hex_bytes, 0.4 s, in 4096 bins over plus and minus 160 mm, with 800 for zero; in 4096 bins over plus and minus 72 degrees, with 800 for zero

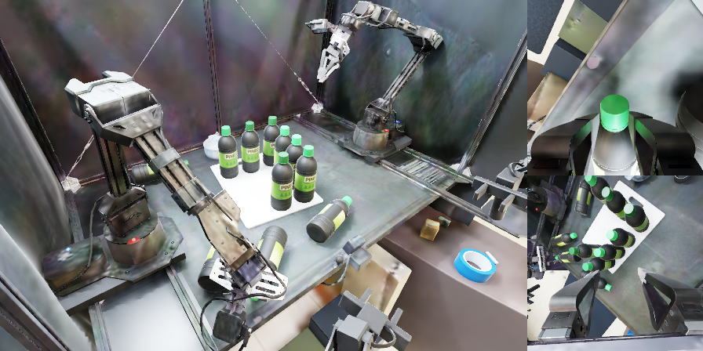R 182 258 885, -52 82 -25, 29 44 85, 56. L -19 561 346, 10 95 30, -95 0 31, 30. Camera 604, 0 59 81, 100 0 0

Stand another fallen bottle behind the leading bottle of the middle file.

8008008008008008002827F67F677C8047FE7FDFFF
